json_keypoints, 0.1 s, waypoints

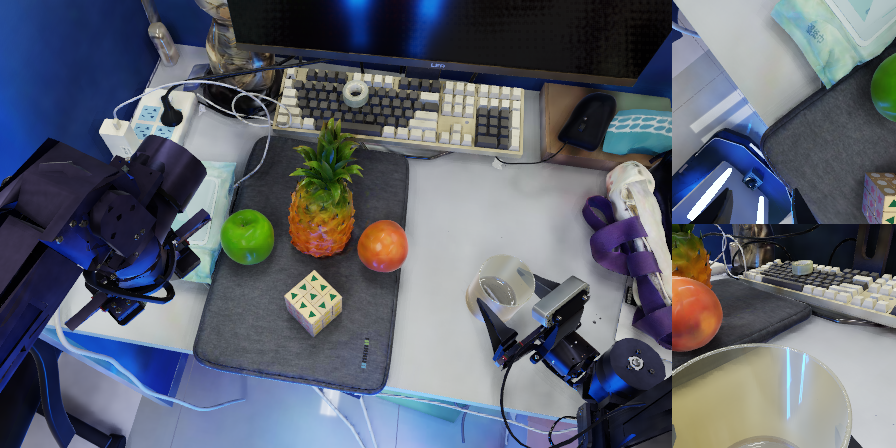R 408 -256 62, 80 59 -11, 59 -81 -2, 76. L 356 190 211, 16 18 -97, 72 -69 -1, 29. Camera 139 -18 764, 47 0 -88, 1 -100 0
{"right": {"points": [312.2, -326.3, 75.0, 379.6, -216.7, 63.1, 436.7, -294.3, 61.6]}, "left": {"points": [337.4, 169.2, 328.0, 374.3, 173.4, 211.3, 338.7, 207.5, 211.7]}}

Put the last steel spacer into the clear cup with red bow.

{"right": {"points": [312.0, -325.8, 74.8, 376.4, -211.8, 62.3, 440.0, -298.8, 61.0]}, "left": {"points": [338.4, 169.8, 327.8, 374.5, 173.3, 210.6, 337.7, 207.9, 211.2]}}
